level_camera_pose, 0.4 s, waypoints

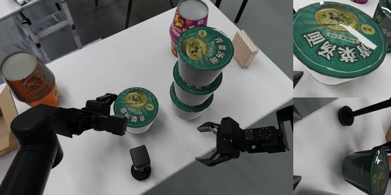R 159 741 219, -78 62 12, 15 0 99, 89. L -103 726 327, 41 78 47, -11 56 -82, 74. Camera 781, 0 89 46, 100 0 0
R540685305422562512515500599089 L474682332541578547489556418074

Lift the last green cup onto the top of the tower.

R540685305422562512515500599088 L475681332541578547489556418074
